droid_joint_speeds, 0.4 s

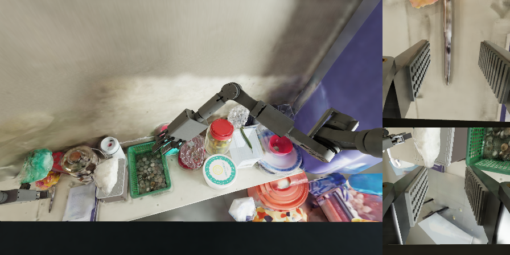R joints -52 97 61 -78 64 74 33, 381 113 355, -19 68 -71, 19 -68 -71, 34. L joints 105 69 -72 -77 -29 36 -33, 282 672 86, 27 5 -96, 19 -98 0, 45. Torso joints 386. Base. Head 0 54. Camera 61 1 943, 58 0 -82, 0 -100 1

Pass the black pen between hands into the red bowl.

[0.00, 0.00, 0.00, 0.00, 0.00, 0.00, 0.00, 0.56, -0.02, 0.05, -0.01, 0.07, 0.07, -0.04, -0.02, 0.43, 0.000, 0.000, 0.000, 0.000, 0.00, 0.00]
